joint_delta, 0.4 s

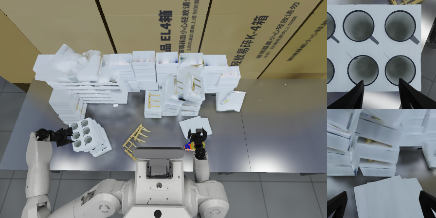R joints 32 -5 -3 126 -5 -26 -1, 442 -249 238, 93 0 -37, 0 -100 1, 89. L joints -45 58 49 -102 2 10 89, 337 611 343, 16 -38 -91, -93 -38 0, 46. Camera 31 -24 1501, 41 1 -91, 1 -100 -1

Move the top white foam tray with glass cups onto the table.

L498506488503495492491501
